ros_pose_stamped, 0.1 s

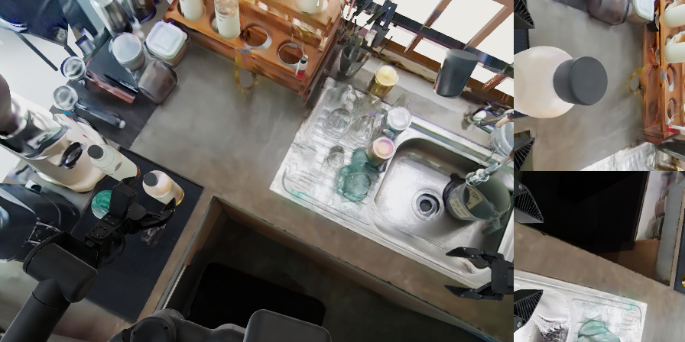R 369 -367 191, -17 68 -71, 97 23 -1, 75. L 288 404 199, 74 -10 -67, -14 -99 0, 108. Camera 217 104 1253, 19 7 -98, 37 -93 0
right_pose: {position: {x: 0.3690, y: -0.3670, z: 0.1912}, orientation: {x: -0.576, y: -0.724, z: -0.232, w: 0.300}}
right_gripper: {position: 0.0745}
left_pose: {position: {x: 0.2882, y: 0.4037, z: 0.1992}, orientation: {x: 0.911, y: -0.065, z: 0.406, w: 0.028}}
left_gripper: {position: 0.1080}

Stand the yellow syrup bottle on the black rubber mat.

right_pose: {position: {x: 0.3689, y: -0.3670, z: 0.1910}, orientation: {x: -0.576, y: -0.724, z: -0.232, w: 0.300}}
right_gripper: {position: 0.0757}
left_pose: {position: {x: 0.2576, y: 0.4081, z: 0.2014}, orientation: {x: 0.914, y: -0.067, z: 0.398, w: 0.027}}
